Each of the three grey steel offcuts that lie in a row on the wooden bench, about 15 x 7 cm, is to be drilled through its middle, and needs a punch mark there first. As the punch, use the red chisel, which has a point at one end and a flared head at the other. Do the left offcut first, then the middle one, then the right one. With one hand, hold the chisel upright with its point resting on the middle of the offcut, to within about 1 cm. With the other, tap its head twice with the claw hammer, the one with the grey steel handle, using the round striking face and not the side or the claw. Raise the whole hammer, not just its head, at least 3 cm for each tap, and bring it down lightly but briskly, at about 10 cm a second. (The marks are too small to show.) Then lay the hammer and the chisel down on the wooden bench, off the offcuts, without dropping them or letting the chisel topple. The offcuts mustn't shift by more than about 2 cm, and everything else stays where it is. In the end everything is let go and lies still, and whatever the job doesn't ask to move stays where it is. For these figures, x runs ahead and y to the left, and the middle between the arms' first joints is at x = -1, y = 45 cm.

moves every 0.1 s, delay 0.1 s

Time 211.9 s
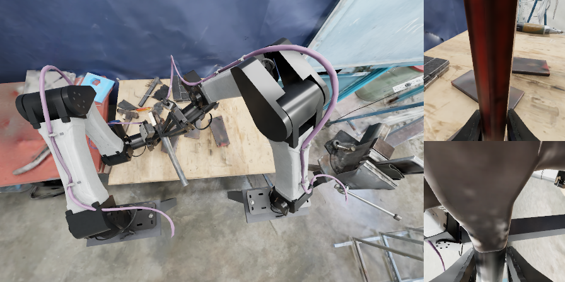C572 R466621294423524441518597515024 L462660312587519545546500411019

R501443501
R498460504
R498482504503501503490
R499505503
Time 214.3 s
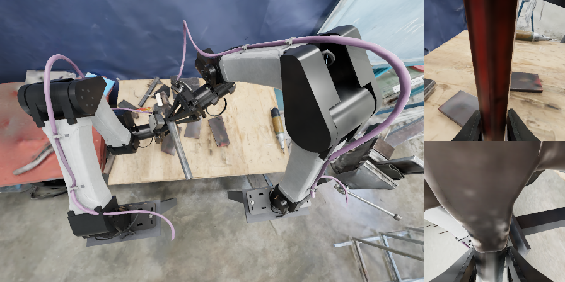C572 R475603301418526449526596507024 L474653318592520534535498406019

R528480523506508504490 L531490532502508499490
R520482515505506503490 L521491523502505499490
R517486512504505503490 L518498519501505499490
R516489511504504502490 L516502515500504498490
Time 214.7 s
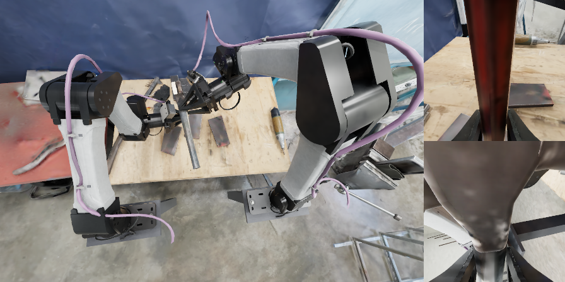C572 R483603309413526457525597507024 L483652326594520526527500404019

R516491510504504502490 L516502517501505498490
R515492509502504502490 L514497516502504498490
R512496506502503501490 L511496513503503499490
R508499502 L507496511504502499490
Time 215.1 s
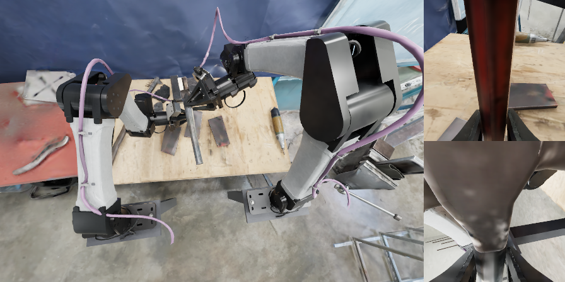C572 R487603312412526461524597509024 L487657329595521522523497403019

R506502500 L505498510504502499490
R506504500 L504498510504502499490
R507507501499502500490 L505497510505502498490
R507509502 L505496510506502498490
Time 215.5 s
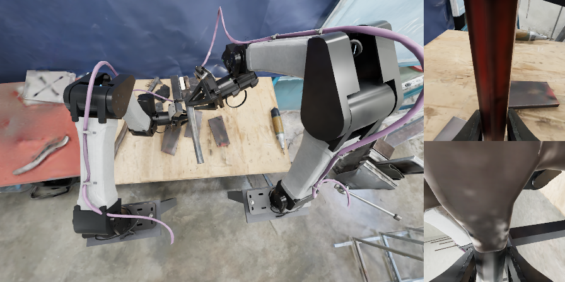C572 R487603312411526462523597511024 L488660329595521521523495403019

R507509502 L505495510506502498490
R505505503 L504493509506501499490
R504502502 L504493508506501499490
R504500501 L503493507506501499490
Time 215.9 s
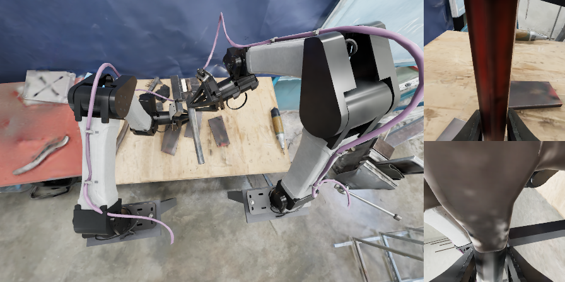C572 R488605313411526462524597510024 L488661330596520520522495403019

R504500501 L503493506505501499490
R504500501 L503493507505501500490
R504500500 L503493507505501500490
R503500499 L503493506505500500490
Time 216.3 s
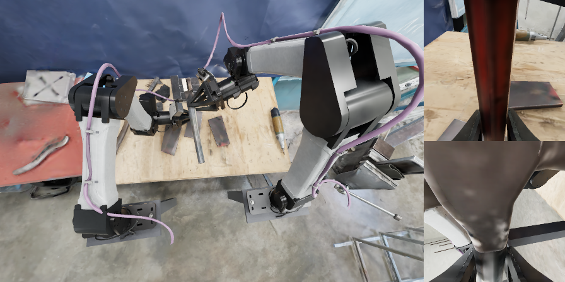C572 R489605313411526463524597510024 L489661331596520520521496402019

R501500498 L502493505504500499490
R500500498 L500494504503500499490
L500494503
L500495502
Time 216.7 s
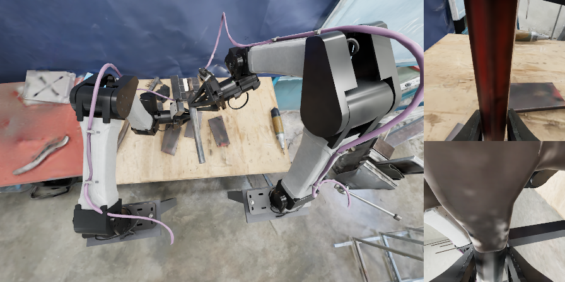C572 R489605313411526463524597509024 L489660331596520521521499402019

L499496501
L499497501
L500497501
L500498500
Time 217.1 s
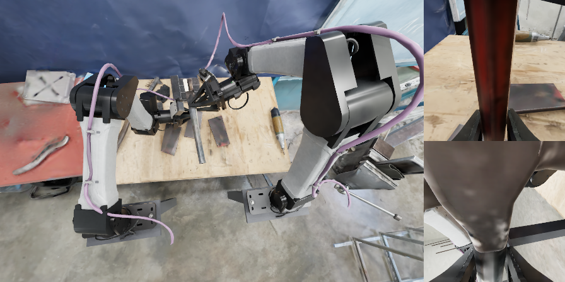C572 R489606313411526463524597509024 L489660332596519521521499402019

L500498500
L500498500
L500498500
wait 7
L501500501
L501501503
L501503503
L500505502
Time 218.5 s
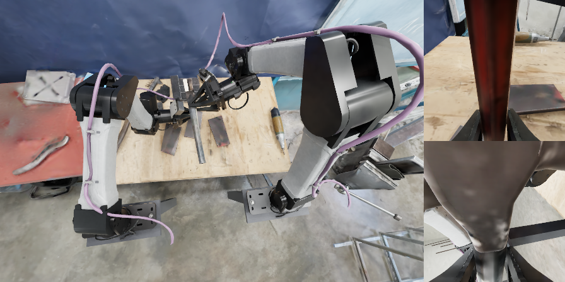C572 R489606313411526463524597509024 L490659332596519521521500402019

L500507499
L500507498
L500508497
L500508497
L500508497
L499508497
